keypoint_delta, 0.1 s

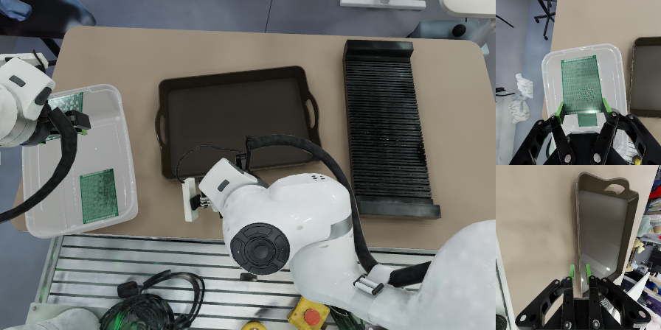R -6 673 216, -7 84 53, -10 -54 84, 24. L -374 589 282, -8 95 31, 97 0 25, 80. Camera 741, 0 94 34, 100 0 0

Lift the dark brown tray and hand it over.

R501504504499498504500503496 L500500500461500490539500510
